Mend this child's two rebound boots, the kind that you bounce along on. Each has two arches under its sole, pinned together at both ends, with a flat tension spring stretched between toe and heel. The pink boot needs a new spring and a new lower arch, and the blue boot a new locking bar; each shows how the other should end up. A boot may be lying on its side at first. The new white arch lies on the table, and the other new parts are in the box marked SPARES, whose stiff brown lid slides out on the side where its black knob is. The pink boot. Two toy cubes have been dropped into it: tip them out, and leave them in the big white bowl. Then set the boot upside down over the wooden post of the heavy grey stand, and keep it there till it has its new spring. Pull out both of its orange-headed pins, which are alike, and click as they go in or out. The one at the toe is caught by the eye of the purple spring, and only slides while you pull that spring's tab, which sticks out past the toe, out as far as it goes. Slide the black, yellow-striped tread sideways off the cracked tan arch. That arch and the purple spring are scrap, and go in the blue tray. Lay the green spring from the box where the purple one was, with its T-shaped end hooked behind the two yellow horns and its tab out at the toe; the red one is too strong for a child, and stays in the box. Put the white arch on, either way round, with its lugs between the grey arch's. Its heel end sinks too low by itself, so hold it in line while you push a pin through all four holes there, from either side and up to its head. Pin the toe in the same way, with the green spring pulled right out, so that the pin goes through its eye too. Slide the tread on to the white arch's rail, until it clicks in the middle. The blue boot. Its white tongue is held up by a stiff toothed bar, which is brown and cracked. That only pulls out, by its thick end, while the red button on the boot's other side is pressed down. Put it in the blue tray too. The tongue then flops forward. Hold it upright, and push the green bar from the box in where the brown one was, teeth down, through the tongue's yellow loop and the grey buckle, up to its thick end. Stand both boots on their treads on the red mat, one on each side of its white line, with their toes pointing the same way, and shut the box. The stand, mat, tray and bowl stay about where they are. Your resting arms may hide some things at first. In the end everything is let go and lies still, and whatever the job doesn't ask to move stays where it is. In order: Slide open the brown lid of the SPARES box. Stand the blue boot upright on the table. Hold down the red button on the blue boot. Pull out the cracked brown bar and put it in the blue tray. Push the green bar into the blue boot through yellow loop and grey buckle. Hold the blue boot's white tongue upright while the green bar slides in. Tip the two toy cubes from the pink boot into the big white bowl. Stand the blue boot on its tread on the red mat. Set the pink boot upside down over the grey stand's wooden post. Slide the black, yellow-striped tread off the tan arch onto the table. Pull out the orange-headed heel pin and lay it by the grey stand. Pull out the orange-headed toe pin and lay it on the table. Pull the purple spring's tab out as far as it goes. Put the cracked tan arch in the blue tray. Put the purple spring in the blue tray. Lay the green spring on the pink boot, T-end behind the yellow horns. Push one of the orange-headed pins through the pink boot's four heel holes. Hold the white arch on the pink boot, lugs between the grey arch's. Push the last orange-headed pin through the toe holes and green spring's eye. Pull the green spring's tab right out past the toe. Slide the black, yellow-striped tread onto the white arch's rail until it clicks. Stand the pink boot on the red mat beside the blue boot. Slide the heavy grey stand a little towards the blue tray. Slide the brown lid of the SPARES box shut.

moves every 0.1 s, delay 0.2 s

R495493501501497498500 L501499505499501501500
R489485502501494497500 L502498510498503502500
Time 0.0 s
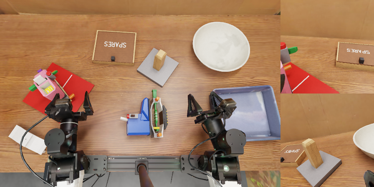C572 R559662304478507597594527520097 L444660306495503600600497505097

R484479505501492495500 L503502518495505502500
R479469507504490494500 L505504524494507503500
R473461512506487492500 L506504530493508504460
R469463515505485491500 L507501535493508505460
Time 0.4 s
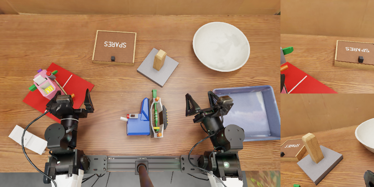C572 R556662305473512595594526523097 L445663311498508600600497502097

R466468518504483489460 L507494539495509505460
R464469519505482489460 L507489542497509505460
R463471520506482489468 L511489543498511505460
R462472520506481490486 L515489543498513505473
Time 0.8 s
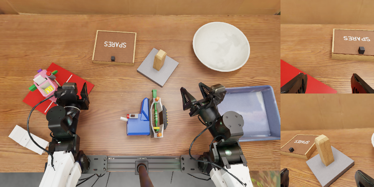C572 R549658311462517591592520535067 L446669320504521598600499497037

R462474520506481490494 L516489544498513505490
R461475520507481490500 L515489545498513505500
R461477521507480491500 L513491545498512505500
R461478521507480491500 L512493545497512505500
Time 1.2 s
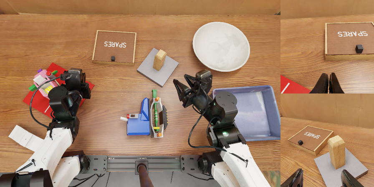C572 R539658318449526582586513550045 L449672331512531594599500487000

R461480521507480491500 L512495544497511505500
R460483520507480491500 L512494545497511504500
R461488520506480491500 L511494545497511504500
R461490521506480492500 L510495545497511504500
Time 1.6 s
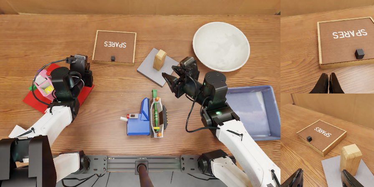C572 R530658325438533571576506564045 L452675343520540590598501478000

R462491521506480492500 L511495545498511504500
R461492521506480492500 L512496545497512504500
R461494520506481493500 L512497545497512504500
R462495520506481493500 L511496546498512504500
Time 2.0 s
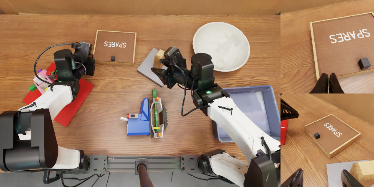C572 R520661332430542558564502577045 L454679355526549583595501470000

R463498520506481494500 L511496546498511504500
R463499521506481494500 L511498546497511503500
R463501520506481494500 L511498546497511503500
R463502520506481495500 L511499546498512503500
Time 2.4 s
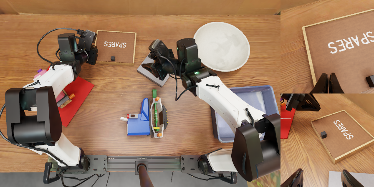C572 R510666340426552543549499587045 L456683368532560574592500461000

R463503520506481495500 L511499546498512503500
R464505520505482495500 L511499545498512503500
R464507519505482496500 L510501544497511502500
R465508519506483497500 L510502543497511501500
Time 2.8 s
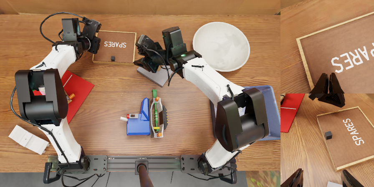C572 R502673347425560529534498594045 L458686380536568564588497453000

R466511518505483497500 L508504535499507501500
R466513517505483497500 L506505526501503501500
R467514517504484497500 L507501517502502501500
R468514515504484498500 L508496515504502501500
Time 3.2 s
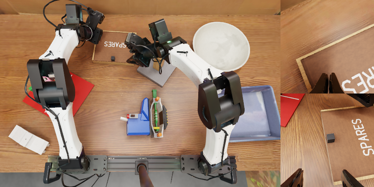C572 R495680352427566518522498598045 L459690389538572558586495449000

R475507511505488501500 L506494512504502501500
R479506508504490502500 L504494511504501501500
R482505505502492502500 L502495510504501501500
R481506505502492502500 L502496510503501501500
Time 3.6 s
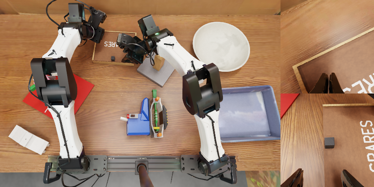C572 R489687356429570509510498599045 L461690391539572557585495448000

R482507503502493502500 L502496510503501501500
R485502501502494503500 L502495510503501501500
R487500502501497502500 L502497507
R488498503 L502498504
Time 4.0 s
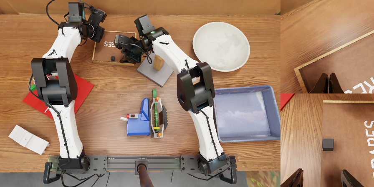C572 R486692358430571505506499600045 L461690392539572558585496448000

R488500504501499502500 L501500502
R489502503500500501500
R488499503501500502500
R487494504503500502500
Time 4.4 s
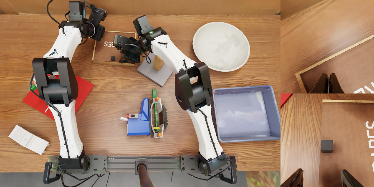C572 R485693359430571504505499600045 L461689393539571559585497447000

R487492504503500502500
R489493504503500502500
R490493504503500502500
R491493505503500502500
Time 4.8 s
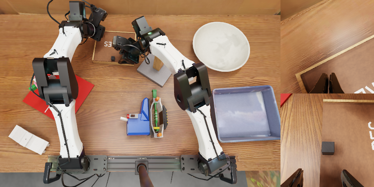C572 R484694358430572504505499600045 L461689393539571559585497447000

R492493504502500502500
R492493504502500502500
R493494503
R495497502
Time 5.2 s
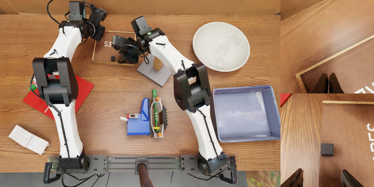C572 R483693359430571505505498600045 L461689393539571559585497447000

R498501501
R499501501
hold
hold
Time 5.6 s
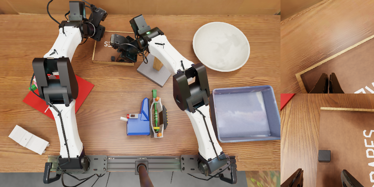C572 R482692360429570506505496600045 L461689393539571559585497447000

hold
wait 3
R496503501 L501502502
R491506502 L502504504
R485512501 L504508507
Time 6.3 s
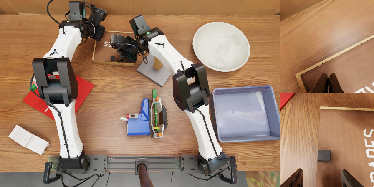C572 R482692360429570506505496600045 L461689393539571559585498447000

R483516499 L505511508
R486515499 L505511507
R490511500 L505510506
R494506502 L504509507500499499500
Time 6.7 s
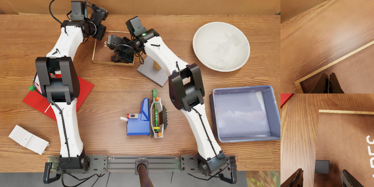C572 R477696360429570505505497600045 L462691396539571559584498447000

R496503503 L503508506
R496503502 L503508506
R496504502 L503506506
R497504501 L503505506
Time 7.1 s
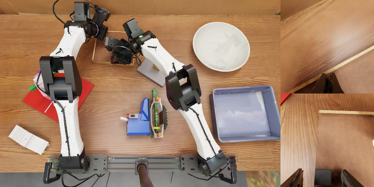C572 R475698360429570505505497600045 L464695398539571558584498446000

R499503501 L503505506
L503505505
L502504504
L501502502
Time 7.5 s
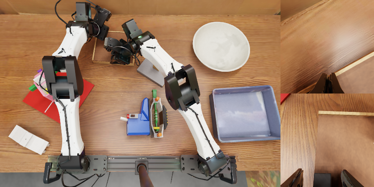C572 R474699361429570505505497600045 L464696399539571559584498446000

L501502501
L501502500
L501502500
L501502500
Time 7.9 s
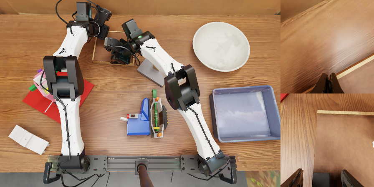C572 R474699361429570506505497600045 L465697400539571559584498446000

L501502500
L501502500
hold
hold
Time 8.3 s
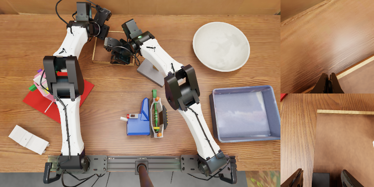C572 R474699361429571506505497600045 L465697400539571559585498447000

hold
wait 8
R500500500500500500460
R500500500500500500460
R500500500500500500479
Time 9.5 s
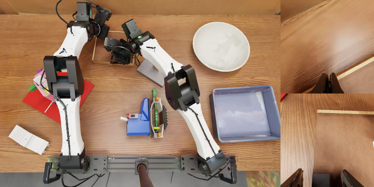C572 R474699361429571506505497600033 L465697400539571559585498447000

R500500500500500500483
R500500500500500500483
R500500500500500500483
L499515493496500501500
L498529487493500501500
L497531486492499501500
L497538483490499502500
L496544480489499502500
L496543482489499502500
L496542484490499502500
R498506490496498501490 L496542484490499502500
R496511480492496501490 L496542484490499502500
R495499472494496502490 L496542484490499502500
R493486464496496504490 L496542484490499502500
R492482460496496504490 L496542483490499502500
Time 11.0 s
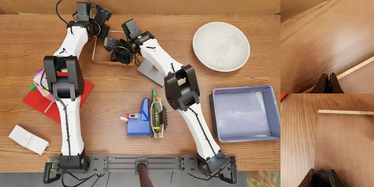C572 R474699361429570506505497600018 L465697400539570559585498447000

R494485457496496502490 L496542484490499502500
R495487456496497501490 L496542483490499502500
R495488452496497501490 L496542483490499502500
R496488450496497501490 L496542483490499502500
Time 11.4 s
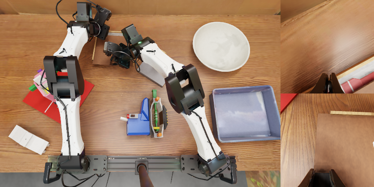C572 R473699355428570507506496600018 L465697400539570559585498447000

R496489450496497501490 L496542483489499502500
R496489450496497501490 L496542483490499502500
R497490450496497501490 L496542484490499502500
R497490450496497501490 L496542483490499502500
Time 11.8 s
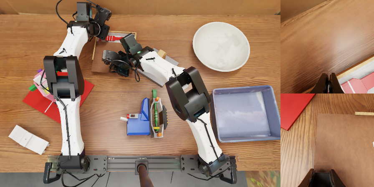C572 R473699345429570507505496600018 L465697400539570559585498447000

R498491450496497501490 L496542483490499502500
R498491451496497501490 L496542483489499502500
R498491460496497501490 L496542483489499502500
R499491462496497501490 L496542484490499502500
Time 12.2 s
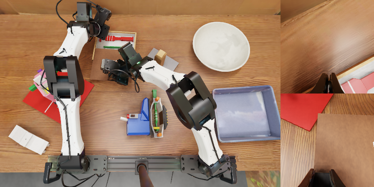C572 R472699334429570507505496600018 L465697400539570559585498447000

R499492463496496501490 L496542484490499502500
R500491462496496501490 L496542483490499502500
R500491467496496501490 L496542483490499502500
R500492469496496501490 L496542483489499502500
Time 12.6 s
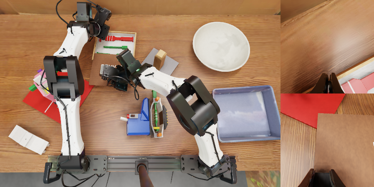C572 R471699328429570507506496600018 L465697400539570559585498447000

R500494470497496502490 L496542483489499502500
R500494473497496502490 L496541484490499502500
R500496475496496501490 L496542484490499502500
R499498479496496501490 L496542483490499502500
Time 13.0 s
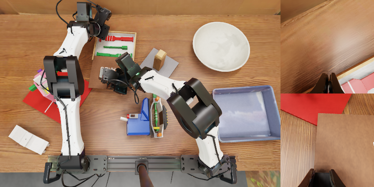C572 R471699325429570507506496600018 L465697400539570560585498447000

R498501480495496501490 L496542483489499502500
R498504480495496500490 L496542483489499502500
R498504480495495500490 L496542483490499502500
R498504480495496500490 L496541484490499502500
R497504480495496500490 L496542483489499502500
R498504480495496500490 L496542483489499502500
R498504480495496500490 L496542483490499502500
R498504480495496500490 L496541484490499502500
R498504481495496500490 L496542483489499502500
R498504481495496500490 L496542483489499502500
R498504481495496500490 L496541484490499502500
R498493480496496503490 L496541484490499502500
R497483478497495505490 L496542483490499502500
R497487477497495504490 L496542483490499502500
R497491477496495503490 L496542483489499502500
R496494479496495503490 L496542483489499502500
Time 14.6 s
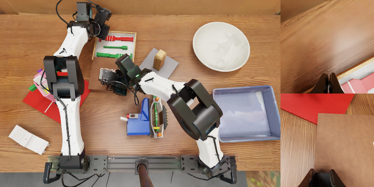C572 R471699323429570507506496600018 L465697400539570560585498447000

R496496478496495502490 L496542483490499502500
R496499477496494502490 L496542483490499502500
R496501476495494502490 L496542483489499502500
R497503475495494501490 L496542483489499502500
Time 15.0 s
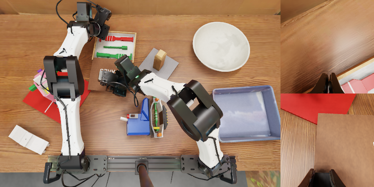C572 R470699323429570507506496600018 L465697400539570560585498447000

R497502476495493501490 L496541483490499502500
R498502476495493502490 L496542483490499502500
R498502476495493502490 L496542483489499502500
R498502476495493502490 L496542483489499502500
R498502476495493501490 L496542483490499502500
R498502476495493501490 L496542483490499502500
R498502476495493502490 L496542483489499502500
R498502476495493502490 L496542483489499502500
R498502476495493501490 L496542483490499502500
R498502476495493501490 L496541483490499502500
R501494489498496502490 L492529489493499501500
R505486502502499503490 L489517495497500501500
R504491501501499502490 L490503499500500501500
R502496501500500501490 L493489503502501500500
R502500501500500500490 L496477506505502500500
R502500501500500500527 L497463509508502499500
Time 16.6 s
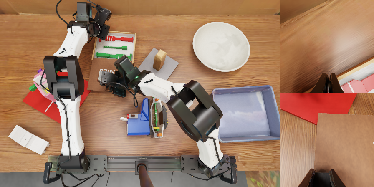C572 R470699322429570507506496600018 L465697400539570560585498447000

R502500501500500500527 L497449510510502499500
R502500501500500500520 L498438511511502499500
R504500505 L497442509510502499500
R507486512503502501500 L503445499507500500500
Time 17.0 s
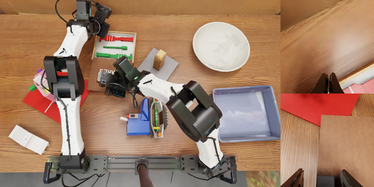C572 R469699321429570506505496600043 L465693402540568561584499446000

R508472518506503503500 L508449487502498501500
R506469517507502503500 L507450485
R506459515506502504500 L510451479502496501500
R506450511505501505500 L512458472501495502500
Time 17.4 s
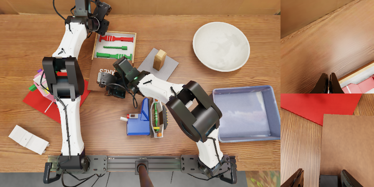C572 R470699321429570505505497600044 L466689402539569561585499447000

R514451508501507507500 L512465467499493502540
R523456506497513508500 L513466466500493503540
R536468502492519508500 L512466466500492503540
R542481498488522507500 L511466466500492503527
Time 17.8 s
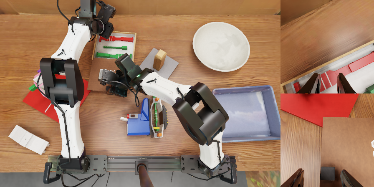C572 R473692321428570506508499600044 L472685392536573558586498449028

R544487498487524507500 L511467466500492503517
R544487499487526507500 L510469465500492502505
R543485500488526507495 L510470464499491502500
R543484501489526507495 L510472464499491502500
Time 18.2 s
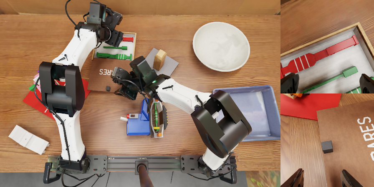C572 R486689317426566515530513594044 L479683379530578555588499453066

R543484502489526507500 L510473463499491503500
R543485502489526507500 L510474462498491503500
R543486502490526507500 L509475462498491502500
R543487502490527507500 L509475463498491502500
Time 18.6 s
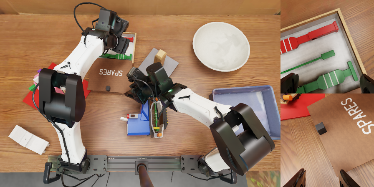C572 R496687313426563522547526584039 L485682369526581552590499457066

R544488502490527507500 L508476462498491502500
R544488502490527507500 L509477462498491502500
R544488501490526507500 L509477461499491502500
R542489501491525507500 L508478463499491502500
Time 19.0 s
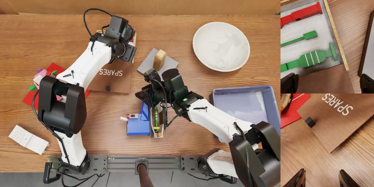C572 R507684310428561532563540566039 L491680357521586547592499461066

R532493501494519504500 L502479474500492501500
R524497501495514502500 L497486480500493502500
R519499502497511501500 L493493481499494503500
R519499502498510500500 L492496480498495503500
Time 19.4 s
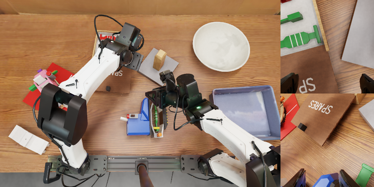C572 R515680308430560540571550549039 L496679347516589543594500465066

R517498502499509500500 L494495482498497503500
R516498502500508500500 L494493485499497503500
R515498502500507499500 L493493487499497502500
R515499501500507499500 L493494488499498502500
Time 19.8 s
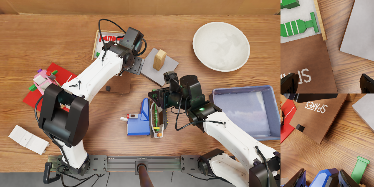C572 R518680307432560541573554542039 L496682343512591539595501468066

R514498502501507499500 L493495488499498502500
R514498503501507499500 L494496487499498503500
R514500503501506499500 L494498487499498503500
R513500503501506499500 L493497489499498502500
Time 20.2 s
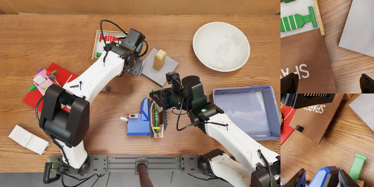C572 R519679307432560542574555539039 L497683340511592537595502468066

R511500502502505498500 L491496491
R510499502502504498500 L491494493
R510500502502504498500 L491494493
R509500503502504498500 L491495493
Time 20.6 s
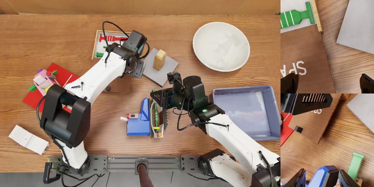C572 R520679307433560543574556537039 L497683339510593536595502468066

R508500503502504499500 L491494494
R506501502501503499500 L493492496
R504501501 L496489499503499500500
R501499502 L498490501503499500500
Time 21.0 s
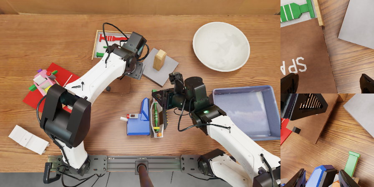C572 R522680307435561545576555536039 L496685337508594534595503468066

L498493501
L499498501
hold
hold
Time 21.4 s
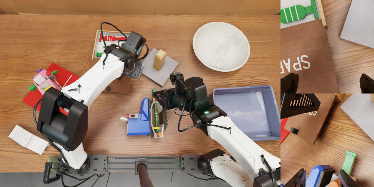C572 R522680307436561546576554535039 L495682337508593536595504469066

R511497498496506503500 L503502486498497502500
R523494495492513506500 L505505472495494505500
R531492492489517508500 L513498467496493504500
R531492491487518510500 L522490472498493502500
R530493491487518510500 L522488474499493501500
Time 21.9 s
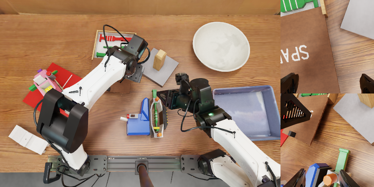C572 R527678307439561550578557526039 L495683332503594533596507472066

R529493490487518510500 L521489474498492501500
R529487494489517511500 L522489474499492501500
R530480498491517511500 L524488474499493500500
R528480498492516510500 L526492475498493500500
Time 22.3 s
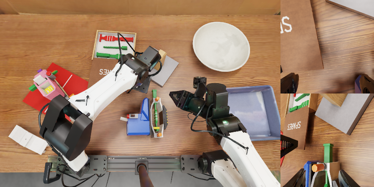C572 R539675304447563556576565500039 L500682319497596526596510475066

R526477499494515509500 L526497474495493500500
R516476503498510507500 L521499484496494499500
R518477503498510507500 L523499481496494499500
R523479501496512508500 L526498475496495500500
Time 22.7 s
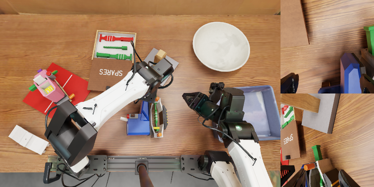C572 R549673301455567559568569475039 L506680308492597521597513479066

R517480502498509506500 L524500480496496500500
R518479502498509506500 L525500477496497500500
R522480501495511507500 L524501473494497502500
R518482503497509506500 L519502480495497501500
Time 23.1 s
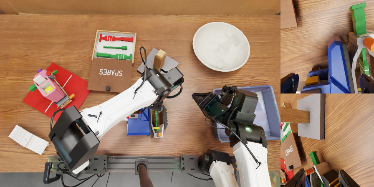C572 R557671300460569560559569459039 L511678300490598518597514481066

R520481504497510506500 L511511490496496501500
R524483501495512507500 L497519498496495502500
R532482500493516507500 L499518503497496501500
R534481501494517507500 L501516505498498499500
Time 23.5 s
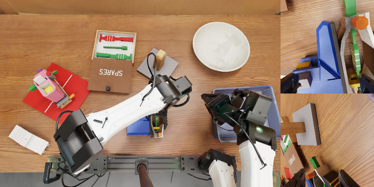C572 R565669298466572560548568445039 L514677293488598515597515482066

R535482501494517506500 L505513505
R536483500493518505500 L502512501
R537484499492518505500 L501511500497500501500
R538485499492518505500 L502510500
